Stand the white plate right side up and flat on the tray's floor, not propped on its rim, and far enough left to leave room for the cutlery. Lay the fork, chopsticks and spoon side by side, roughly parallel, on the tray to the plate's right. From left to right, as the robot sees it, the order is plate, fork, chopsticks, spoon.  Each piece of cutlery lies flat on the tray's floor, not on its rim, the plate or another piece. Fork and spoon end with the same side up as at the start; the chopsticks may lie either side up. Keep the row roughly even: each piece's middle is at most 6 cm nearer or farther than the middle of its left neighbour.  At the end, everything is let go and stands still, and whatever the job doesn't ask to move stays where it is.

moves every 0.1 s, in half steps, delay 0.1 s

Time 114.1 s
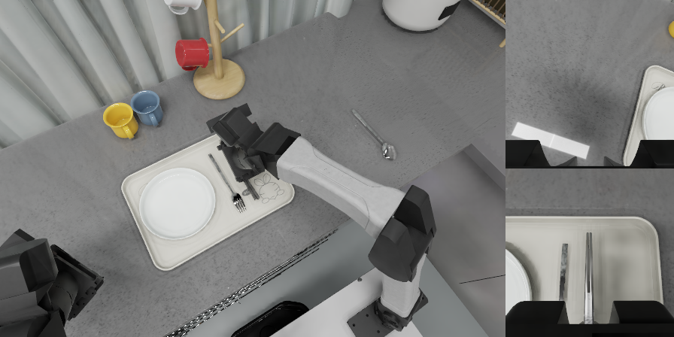C565 R495683332474587541586502551010 L428660267472583549563478574031

R508544498497502489492
R508532498498502492492
R508528498500502493492
R508526498500502493492
R507528497500502493492
R507526497500502493492
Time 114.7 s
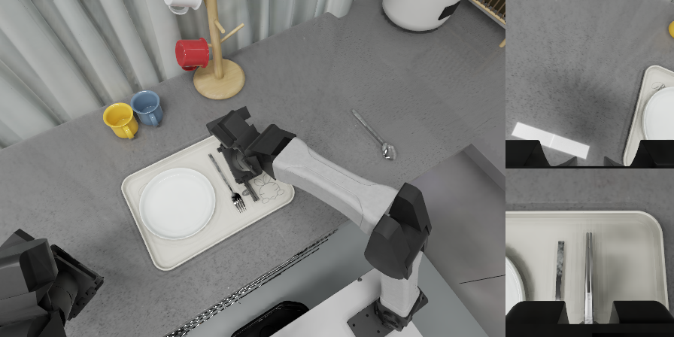C565 R496686332476589540586501550010 L428660267472583549563478574031

R506522499499500494492
R503516499
R500508500
hold
hold
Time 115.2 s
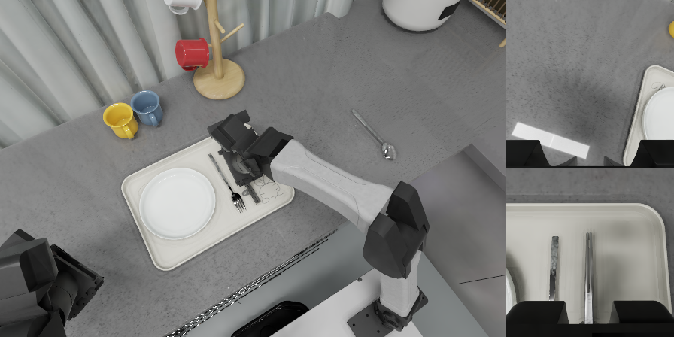C565 R497689332478589540587499550010 L428660267472583549563478574031

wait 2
R498498499500500500520
R498498499500500500520
R498488499503500502518
R499478502504500505500
R501450503506500506500
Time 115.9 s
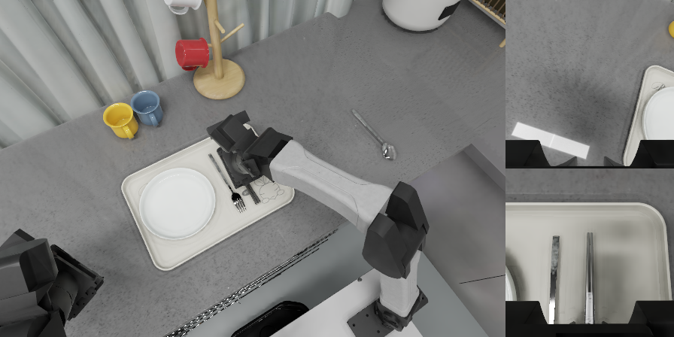C565 R496689332479589540587499550029 L428660267472583549563478574031

R501422503506500509500
R509392508508500510506
R513368520512500515506
R558388536512500515500
R602414552511500512500
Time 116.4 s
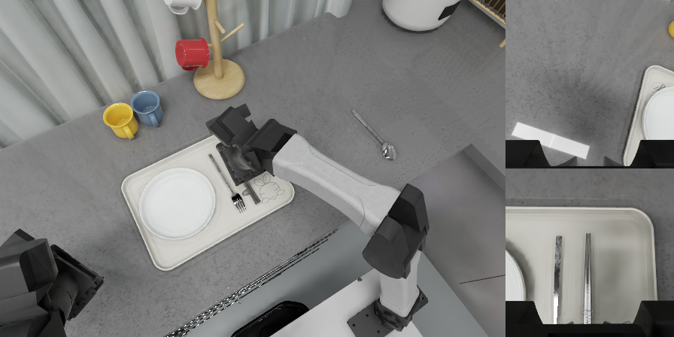C565 R498681331479590539586498550034 L428660267472583549563478574031

R643438562509500508500
R656460560507496504500
R652474551506492501500
R647476545505488503500
R644474545505486503500
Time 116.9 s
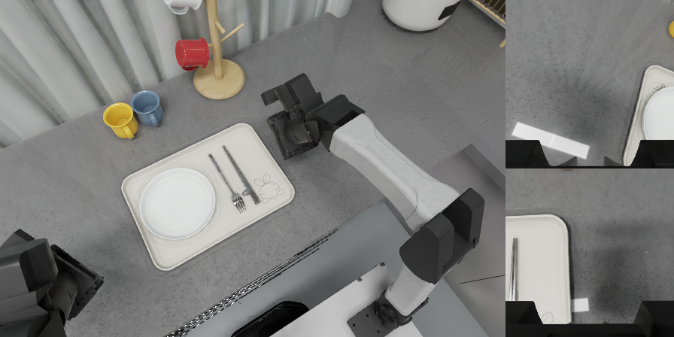C565 R528676345481589543589497545034 L428660267472583549563478574031

R644470548508486503500
R644470548510486504500
R642472544511484502500
R640472543509484501500
R635474545509484501500
